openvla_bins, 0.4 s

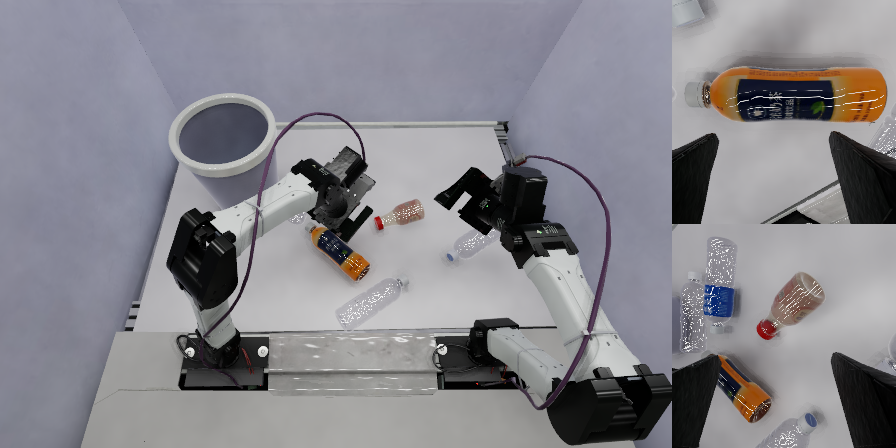R 276 -45 762, -20 -41 89, 80 46 39, 86. L -4 10 824, 22 26 94, 74 58 -33, 86. Camera 851, 0 -49 -87

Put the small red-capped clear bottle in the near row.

144 131 143 97 144 146 255 158 109 133 134 145 137 255
